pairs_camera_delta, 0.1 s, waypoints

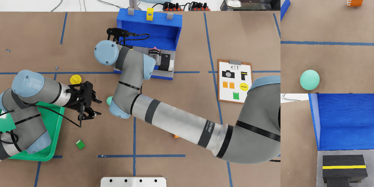R -86 -178 864, 6 -17 98, 99 13 -4, 33. L -176 60 765, 50 30 81, 0 94 -35, 49. Camera 821, 0 -35 -94

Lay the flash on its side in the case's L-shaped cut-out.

R: position x=+0 y=+4 z=+13 grip=-32 | L: position x=-1 y=+1 z=-1 rotation rx=-0.2 ry=+0.3 rz=-0.2 grip=-1
